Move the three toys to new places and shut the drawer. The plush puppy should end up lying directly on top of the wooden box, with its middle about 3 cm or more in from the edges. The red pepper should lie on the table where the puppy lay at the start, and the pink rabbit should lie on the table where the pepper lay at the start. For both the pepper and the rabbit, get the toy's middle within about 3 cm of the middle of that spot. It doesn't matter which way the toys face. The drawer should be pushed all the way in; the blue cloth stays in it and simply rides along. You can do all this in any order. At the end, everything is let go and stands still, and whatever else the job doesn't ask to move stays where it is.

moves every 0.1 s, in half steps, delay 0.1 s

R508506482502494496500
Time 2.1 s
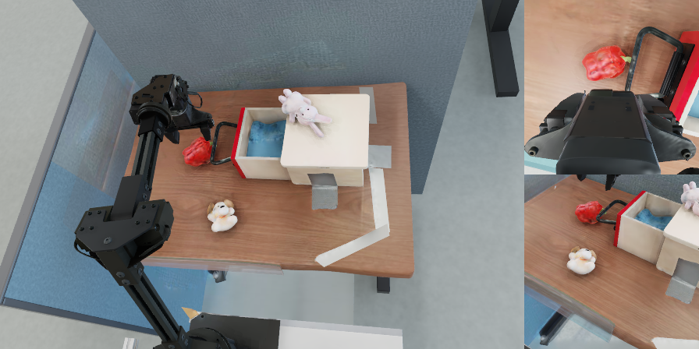C562 R430664354487599501401487492051

R518506466505488493500
R523512451503484493500
R523506449506484492500
R525510445504484491500
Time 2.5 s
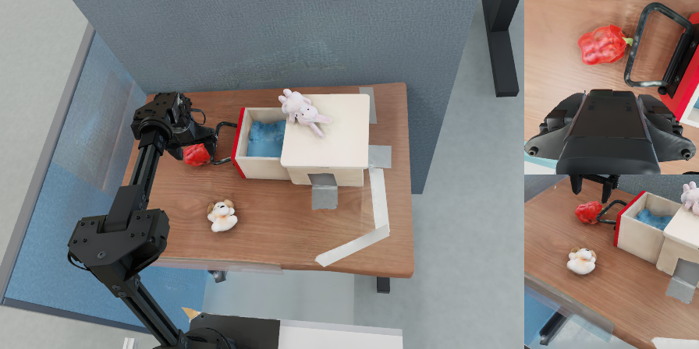C562 R431669346489599499402489486051

R525512445504484491500
R525512445504482491500
R523510449503484493500
R519502471504490495500
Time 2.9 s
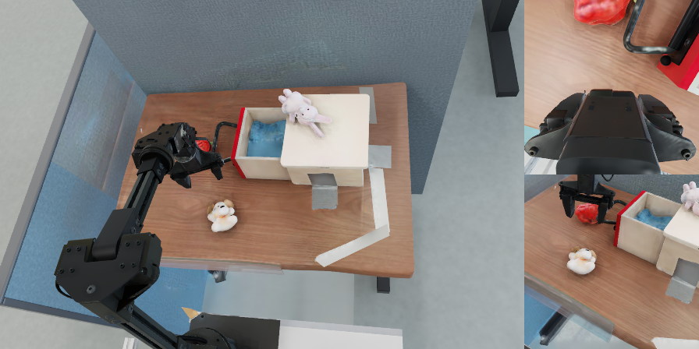C562 R434673334494600499404494474051

R517500479504492495500
R516504476504490495500
R517506475504490495500
R517502481504492495500
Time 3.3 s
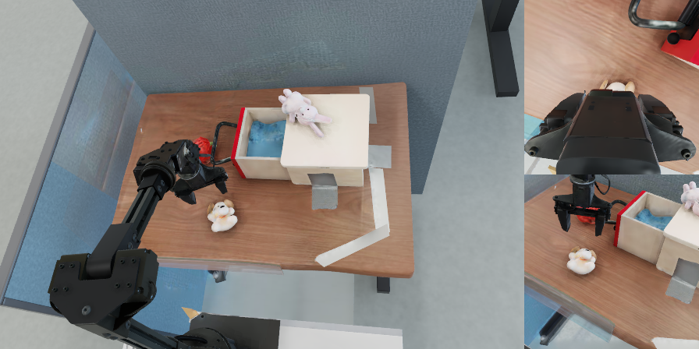C562 R436675328496600499405496469051

R512496492504496495500
R510500498
R510504498503498497500
R510506496
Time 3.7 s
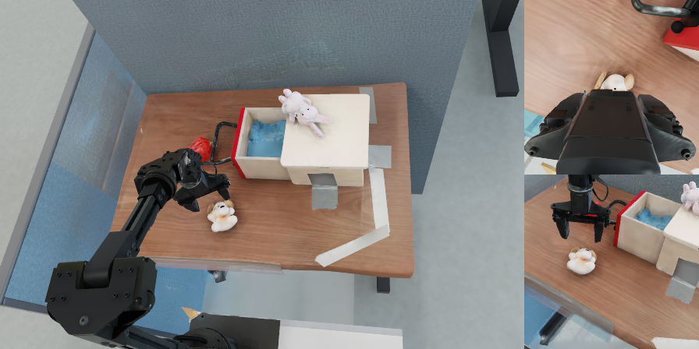C562 R437677325498600499406498466051

R510506496501496498500
R510506496
R510504496
R509500499
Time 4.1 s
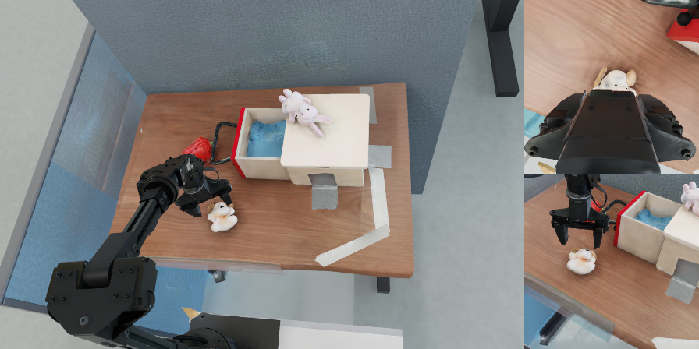C562 R438679324498600499406498465051

R507496503
R508496506
R508494506
R507496505
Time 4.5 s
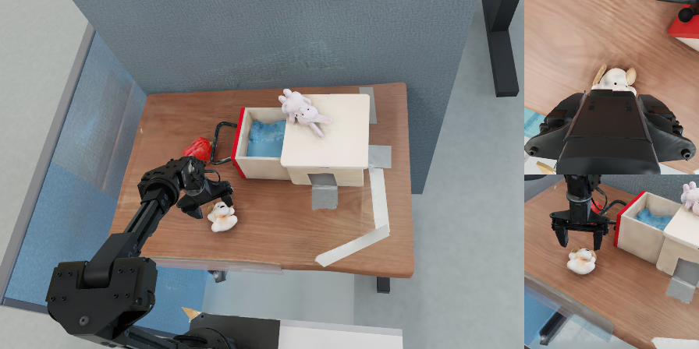C562 R438679323498600499406498465051

R503496503
R501498503
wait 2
R502512501
R502526501499500502500
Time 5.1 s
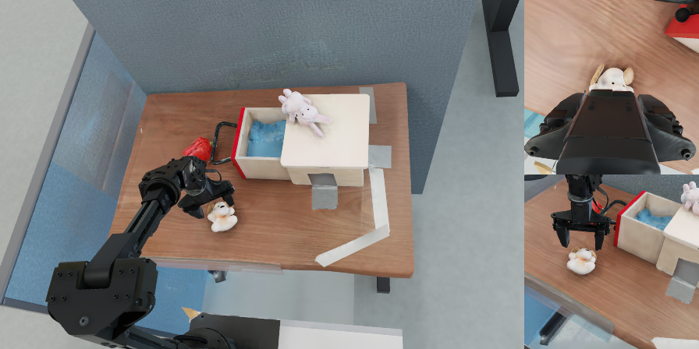C562 R439679324499600500406499465051

R503534499
R502536494495502502500
R499536491493502501500
R499532493494502500500
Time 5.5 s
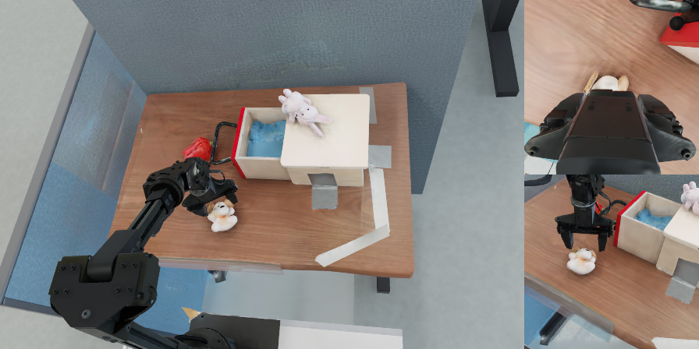C562 R440682325499600503407500464051

R499522493496502500460
R497514492495502502460
R496510494495502502464
R498510495496502500483
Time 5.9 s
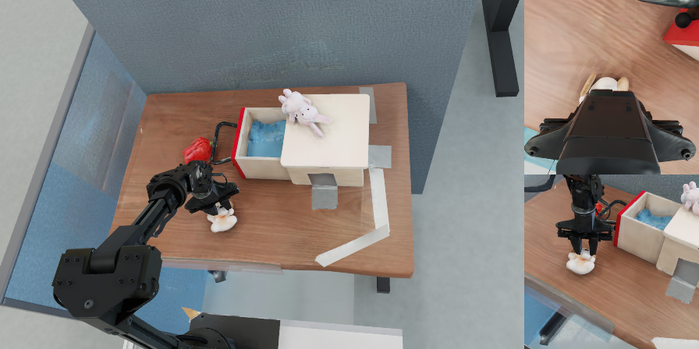C562 R440684325499600503407500464013

R498510495496502500493
R498508495497502501493
R497506497497500501493
R498488499
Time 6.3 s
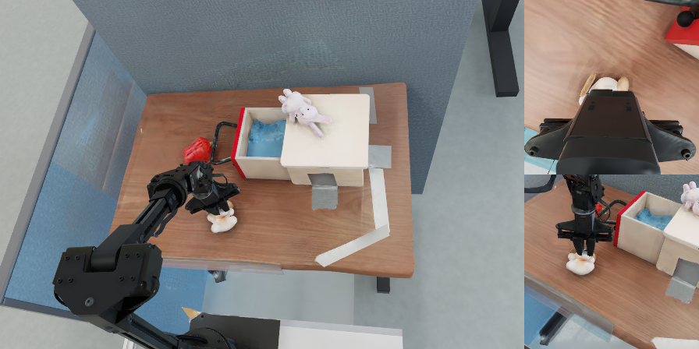C562 R440685325499600502407500464008

R499470502500500500493
R499456502
R498448504504500502493
R500448506506500500493
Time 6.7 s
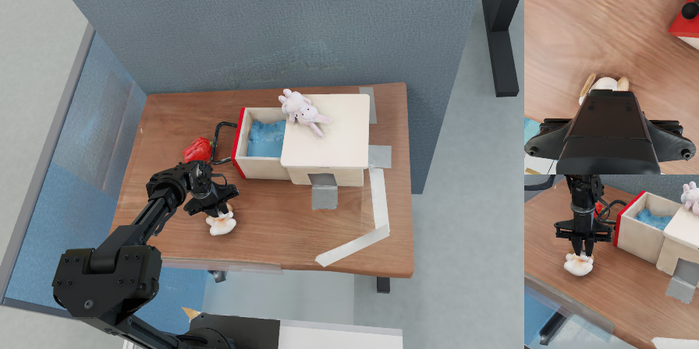C562 R440682323499600498407498464008

R500454504
R499470502
R499482502
R499490502
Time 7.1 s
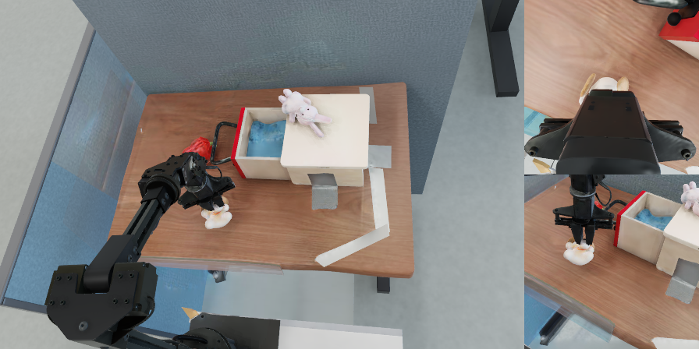C562 R439677324499600500407499464008

R499490502
R497490501
R499492502
hold
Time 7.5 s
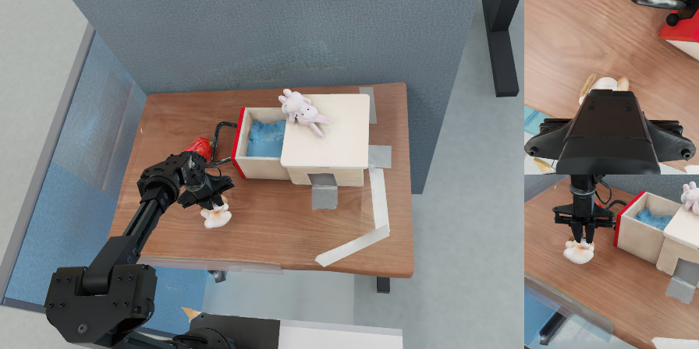C562 R439676324499600500407499464008

hold
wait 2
R519488506500492500494
R538476512499484502494
R558468518500482500494
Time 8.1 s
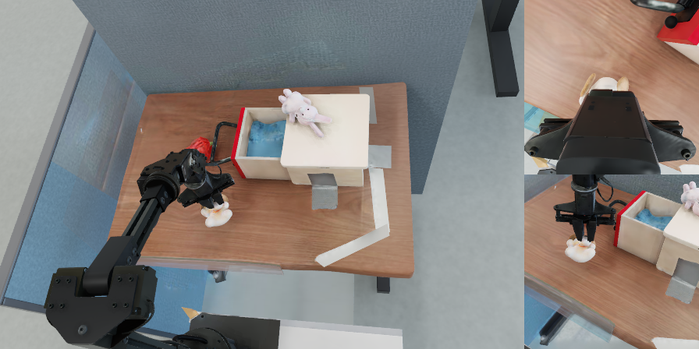C562 R441674325499600500409499459008

R564466518499482502494
R564468518499482502494
R566472519499482502494
R566472519499482502494
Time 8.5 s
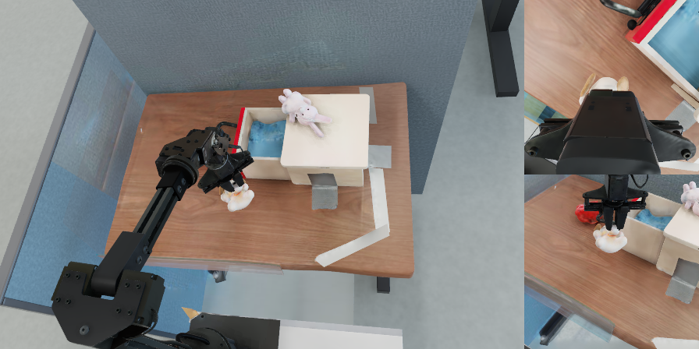C562 R453665329499600501417500444008

R563472520497482501494
R563476520497482501494
R565480521499480502494
R568486518499480502494
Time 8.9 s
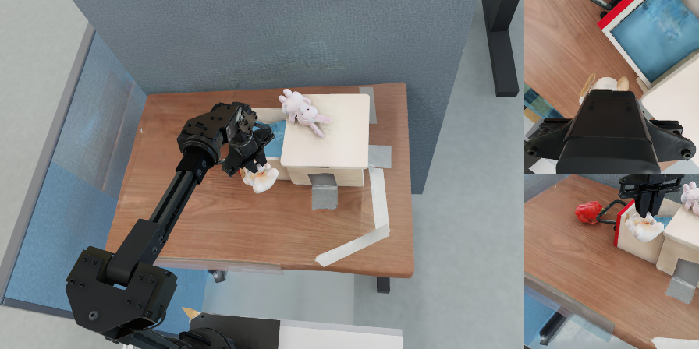C562 R465658333500600502427501432008

R570492519498482504494
R572496519497480503494
R573500522497480501494
R574506520499480502494
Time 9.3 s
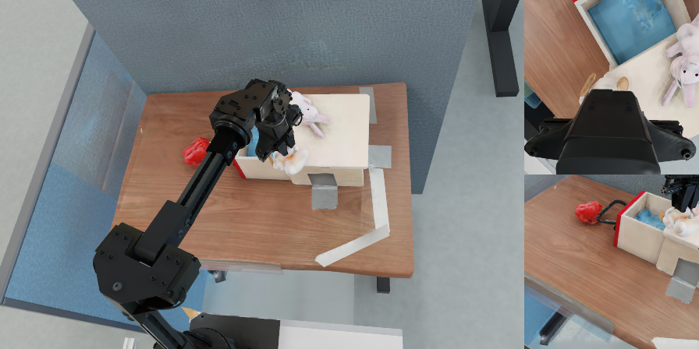C562 R478653338500600502440501420007

R574506520498480504494
R568510518497482503494
R561514515497486503494
R546514510498488504494
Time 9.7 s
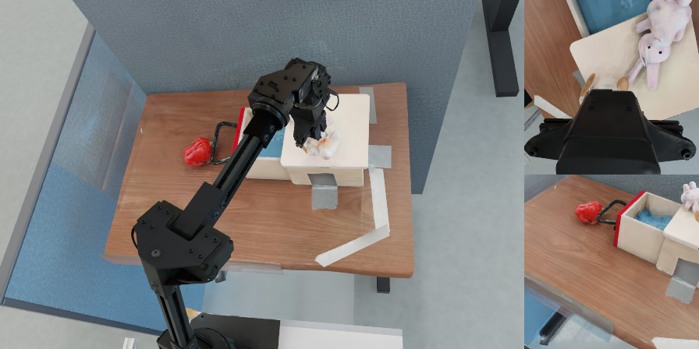C562 R491652342500600502453501412007

R537520509499492502494
R529524508499494502494
R523526507499494502494
R520522504
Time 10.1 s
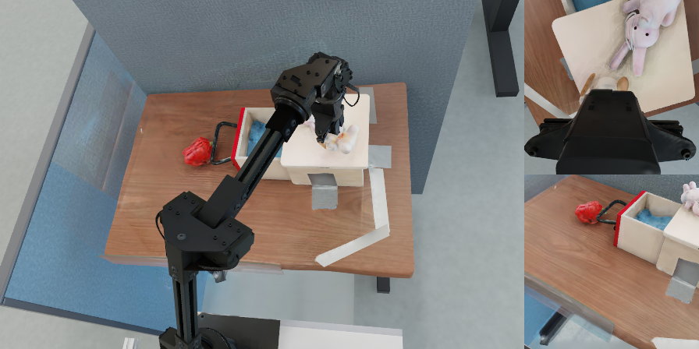C562 R497654344500600502459502409007

R513522501
R506524500
R504526500
R504528500
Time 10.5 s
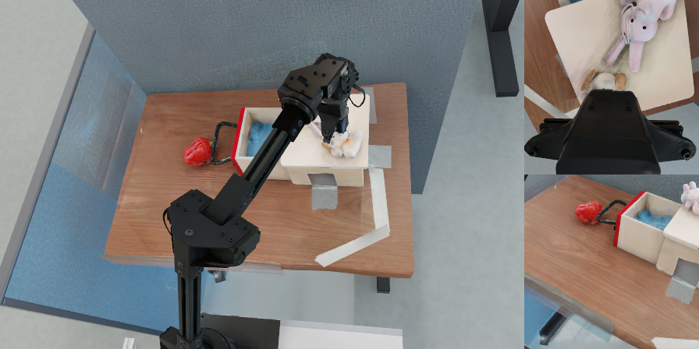C562 R499655344500600502459502409000

R500500500
R500500500
R501508498
R502508501
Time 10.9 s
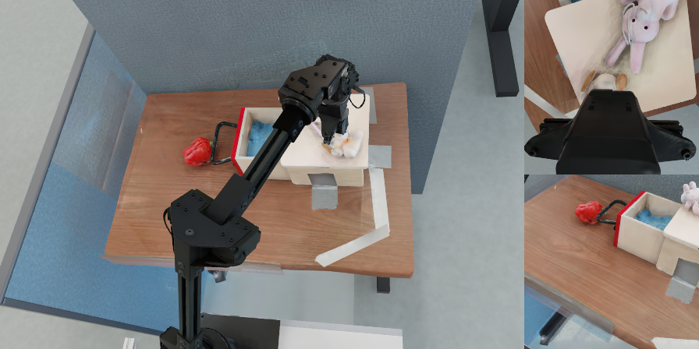C562 R499656344500600501459501409000

R502506501
R502504494500500500540
R505502489497500501540
R506502492497500501540
R505508493497500503520
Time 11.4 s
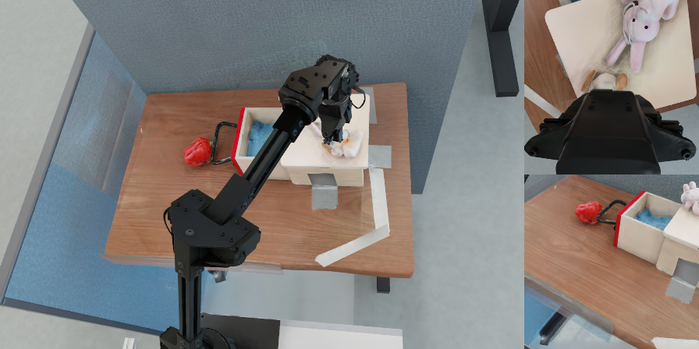C562 R499656344500600501459501409037

R504506495499500502507
R504508495
R503508497
R505508498
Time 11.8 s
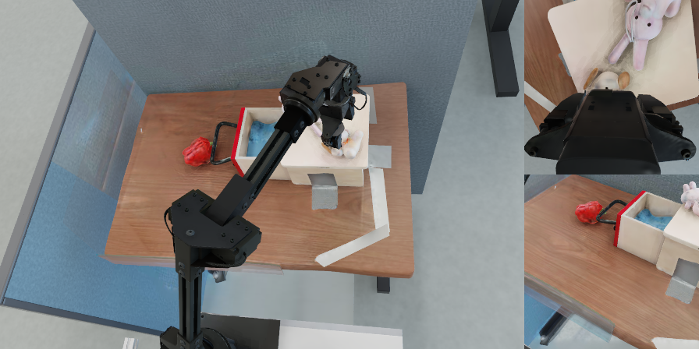C562 R499656343499600500459500409050

R503506499
hold
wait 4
R498510499
R498518499503498499500
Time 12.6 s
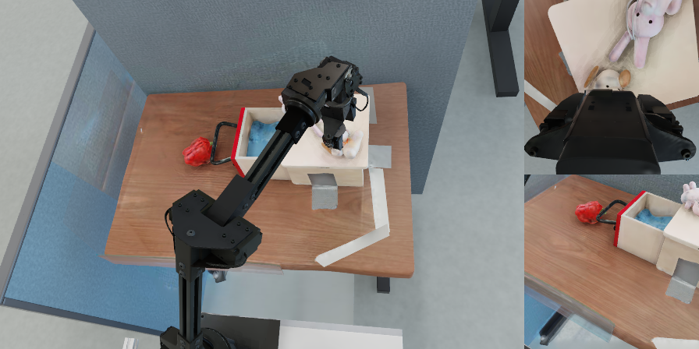C562 R500656343499600500459499409050

R500514500
R500510500
R503504503501500498460
R503500503501500498460
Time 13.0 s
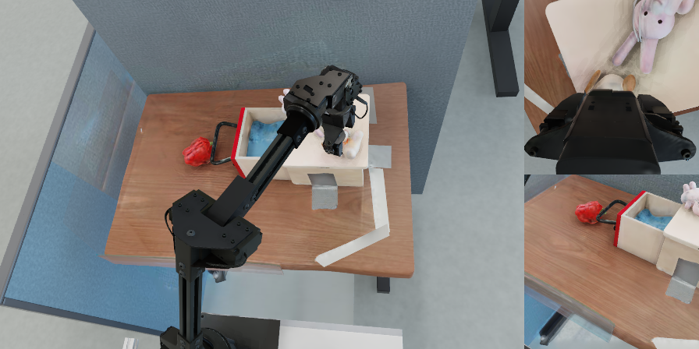C562 R499660342498600499460499408044

R501498503503500499464
R501498503503500499483
R501498503501500498490
R501498503501500498490
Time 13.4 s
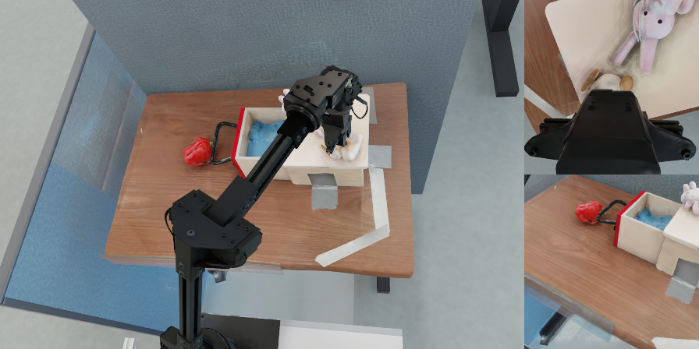C562 R499660342498600499460499408011

R501500503501500498490
R502486501
R500472500
R499466497
R497466497
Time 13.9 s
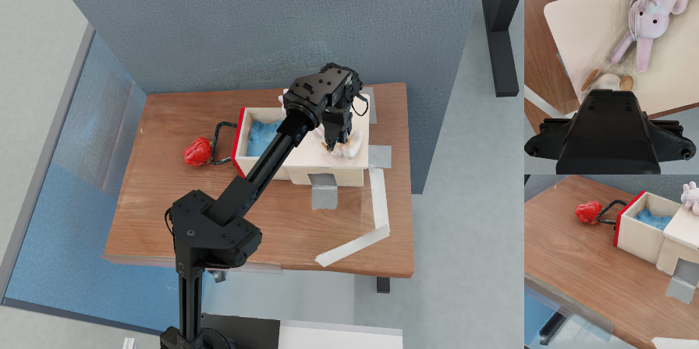C562 R500658343499600500460500408011

R499476497
R499486497
R497492497
R497494497
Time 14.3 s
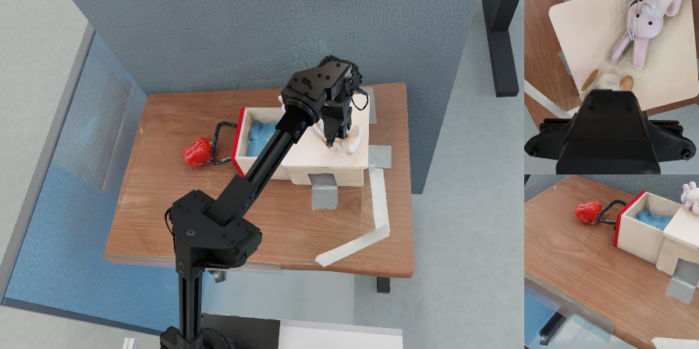C562 R500655343499600501461500408011

R497494497
R498494495
R499494497
R498496499
hold
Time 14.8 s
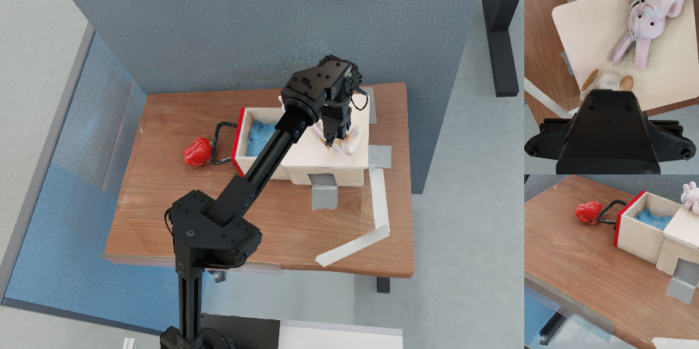C562 R499655343498600500461499408011

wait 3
R503512503
R506522507
R506520507
R505520504499502502490
R505520504
R507522505
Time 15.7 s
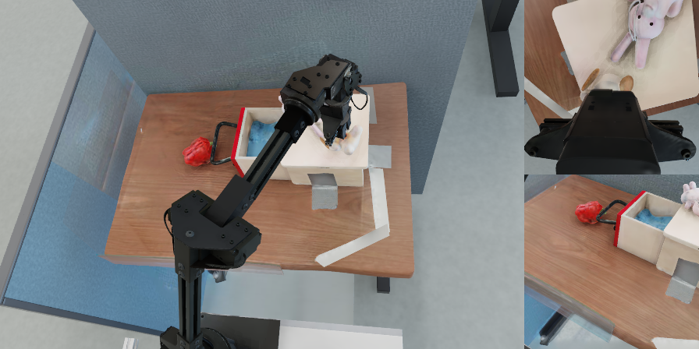C562 R499655343499600501461500408011

R507524505497500501490
R505526504
R504528502
R504524502
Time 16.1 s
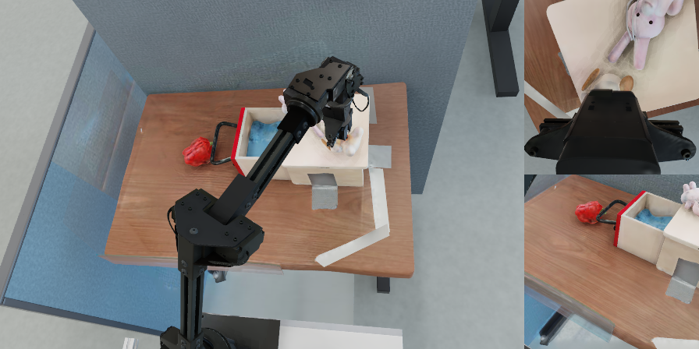C562 R500657343498600500461499408011

R504518502500502500540
R504514502500502500540
R504512502500502500531
R504512502500500500511
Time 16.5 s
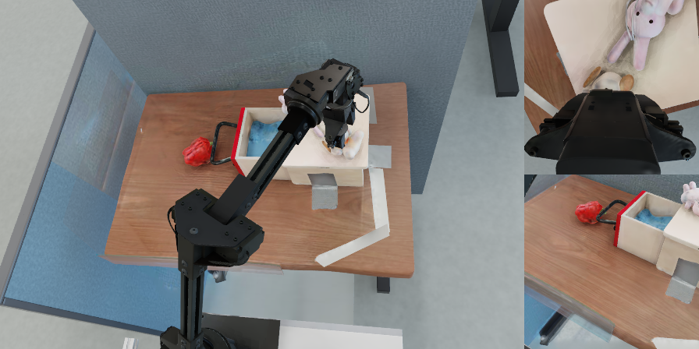C562 R500658343499600500460500408045

R506512502
R504512502
R502510501
R502506501
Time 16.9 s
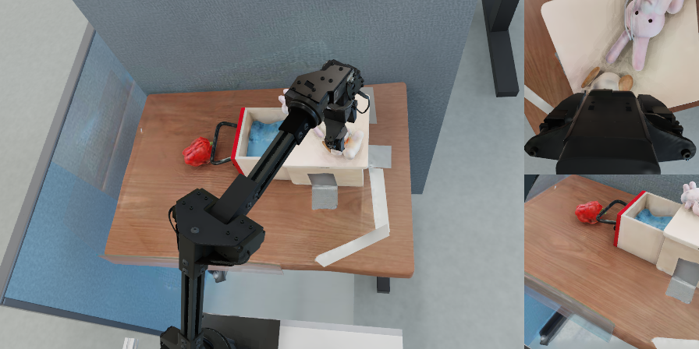C562 R500659344499600500460500408050

hold
hold
hold
hold
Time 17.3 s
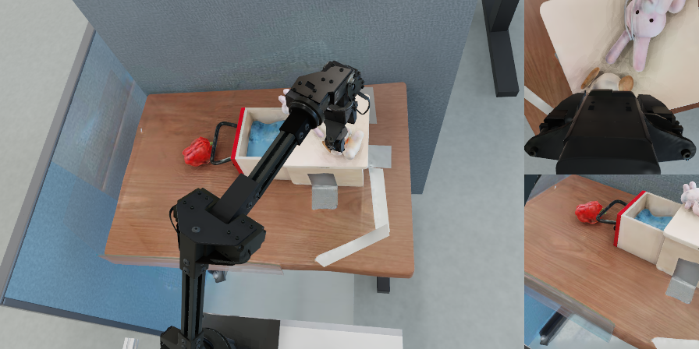C562 R500660344498600500460499408050

R488482504501500498500
R474466506500498496500
R449468513500494489500
R431480519495490485500
R418482526496484483500
R417488528498484484500
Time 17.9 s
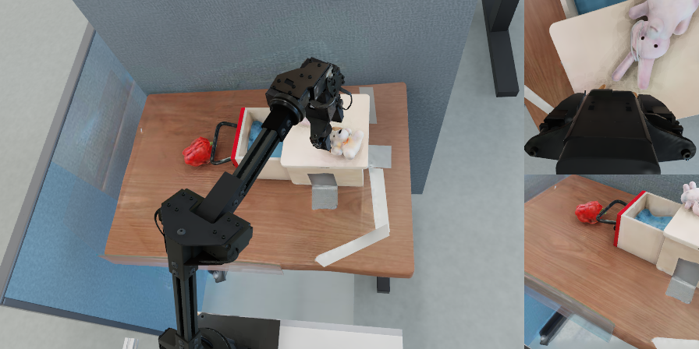C562 R493658345504600497462498408050

R421496523498486484500
R422498521497488486500
R419502523497488486500
R421504523498486484500
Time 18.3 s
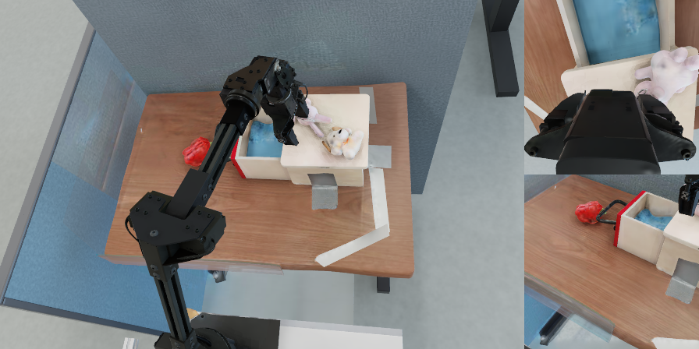C562 R479659349514599494468499405050

R424512522497486486500
R424518520496488488500
R427522519495488487500
R428526517493488486500
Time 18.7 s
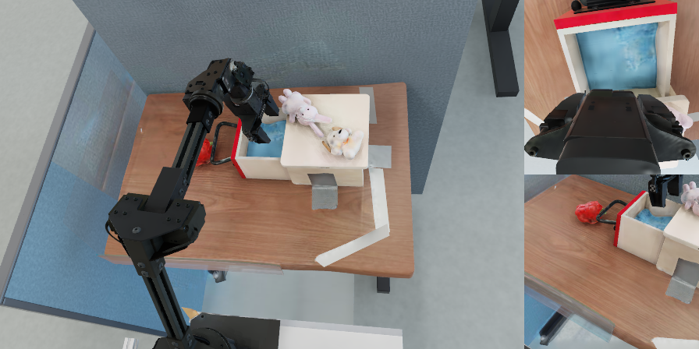C562 R466661353523597494474500404050

R425518519495488487500
R422520520495488487500
R421518519495488485500
R422518520495488485500
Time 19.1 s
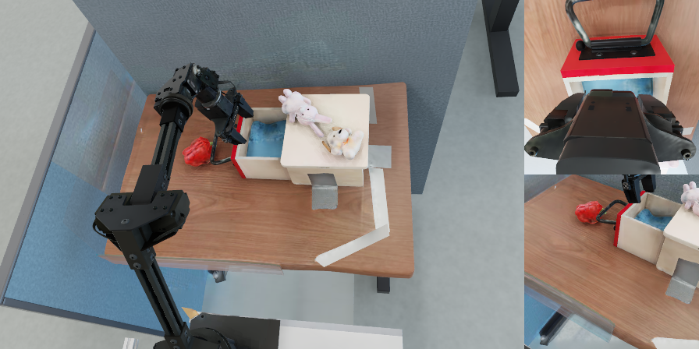C562 R454666357533594493479500402050

R434528513496490490500
R448536511499492493500
R472542504498496495500
R489542500
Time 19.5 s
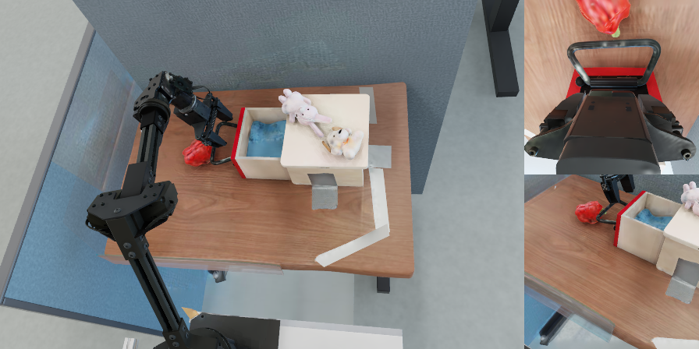C562 R444671359538592493484499401050

R510522498
R521508496
R529494497502498501500
R535484495
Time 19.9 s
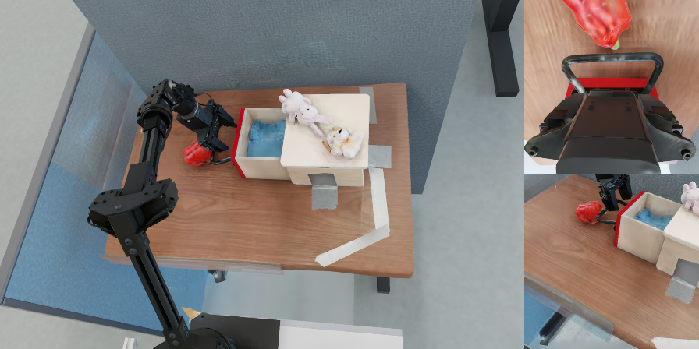C562 R444676359539592493485499401050

R551486491
R563490489
R577490487
R582492486
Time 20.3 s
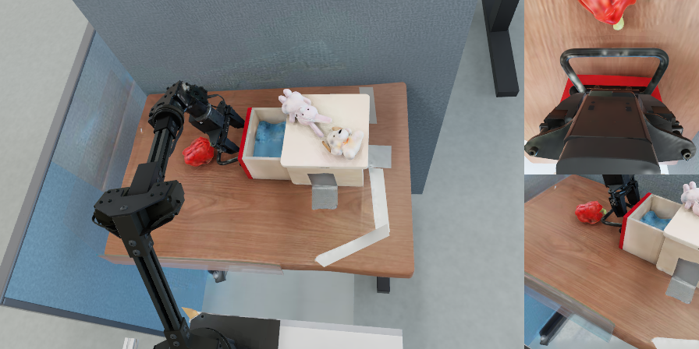C562 R451677358538592493487498401050

R558492490
R547492491
R545492491
R547492491
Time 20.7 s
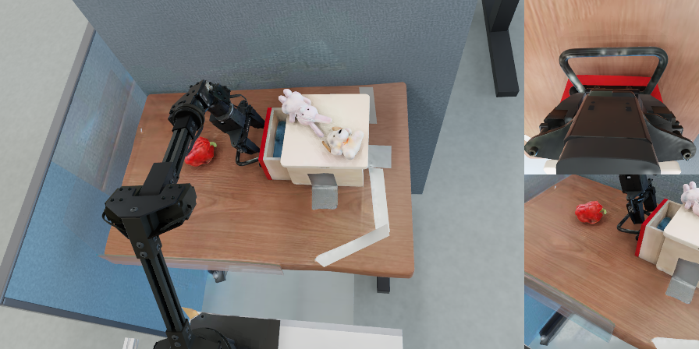C562 R460677357538592493486498401050

R544490493
R538492492
R533492494
R531492493
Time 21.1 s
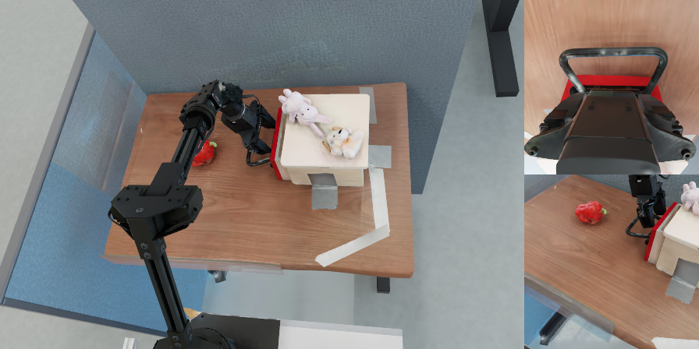C562 R465677356538592493486498401050

R529492493
R529492493
R528492494
R522492494
